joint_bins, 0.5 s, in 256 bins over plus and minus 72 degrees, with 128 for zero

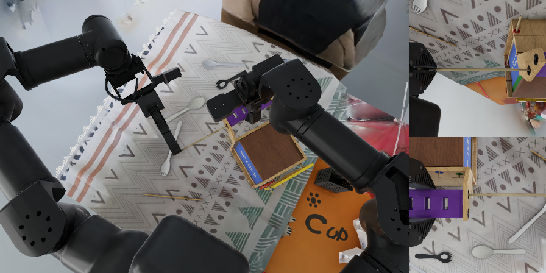R joints -100 -16 101 -89 -12 15 83, 451 49 180, 0 -1 -100, 52 85 -1, 44. L joints -94 71 -101 -104 110 78 -37, 257 164 178, -45 -74 -50, -26 -43 86, 4. Camera 164 18 1035, 19 11 -98, 49 -87 0

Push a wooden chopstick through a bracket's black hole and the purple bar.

128 128 128 128 128 128 128 0 128 115 128 140 130 128 128 0
